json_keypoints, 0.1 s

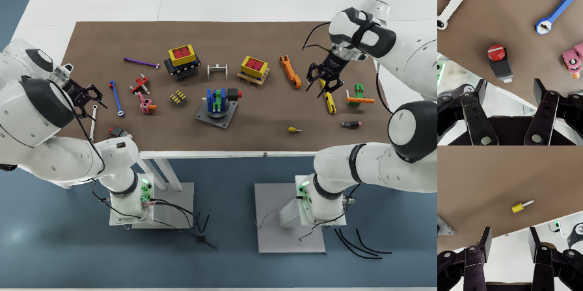R 323 -353 166, -29 33 -90, -58 -80 -11, 48. L 253 515 118, -22 -51 -83, 82 -56 13, 64. Camera -294 6 982, 42 2 -91, 1 -100 -2
{"right": {"points": [356.8, -392.6, 273.8, 342.4, -326.1, 169.4, 302.8, -380.6, 162.1]}, "left": {"points": [279.6, 576.4, 217.3, 287.9, 491.3, 123.1, 218.9, 538.3, 112.2]}}

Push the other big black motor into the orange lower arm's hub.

{"right": {"points": [420.2, -383.8, 256.3, 391.0, -326.1, 149.6, 360.5, -387.1, 146.8]}, "left": {"points": [278.0, 595.2, 184.6, 286.8, 502.5, 98.0, 211.2, 539.4, 91.9]}}
